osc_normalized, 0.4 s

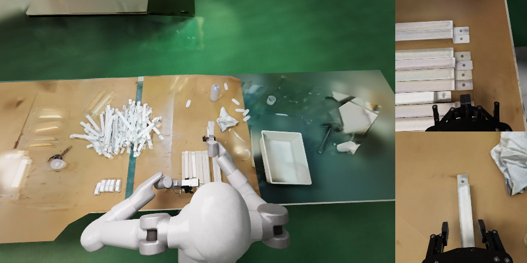R 538 -47 64, 61 0 -79, -2 -100 -1, 48. L 202 80 87, 0 -61 -79, -100 0 0, 0. Camera 69 56 1231, 41 -2 -91, -6 -100 0

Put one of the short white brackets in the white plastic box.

[0.018, -0.011, -0.122, -0.009, -0.006, -0.002, -0.30, 0.000, 0.000, 0.000, 0.000, 0.000, 0.000, 1.00]
